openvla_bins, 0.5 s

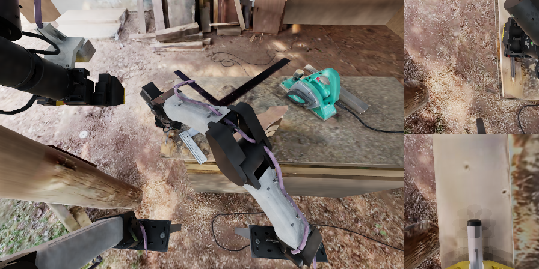R -142 -45 635, -16 14 98, 98 16 14, 6. L -243 -84 335, 6 4 100, 100 1 -6, 94. Camera 545, -3 -52 -85

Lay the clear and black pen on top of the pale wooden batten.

128 126 128 128 128 128 0 128 128 128 128 128 128 255
